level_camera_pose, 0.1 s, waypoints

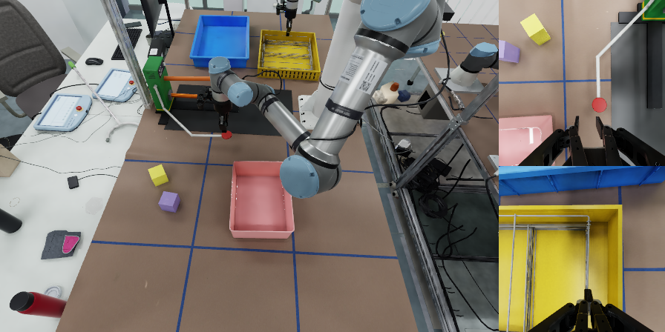R 286 921 1781, 0 100 -2, 8 2 100, 4. L -93 835 799, 0 100 0, 6 0 100, 40. Camera 1007, 2 82 58, 100 -2 0
R571730695500600498508502600004 L477709450500600500506500600040

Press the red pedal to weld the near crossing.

R572731695500600498508502600000
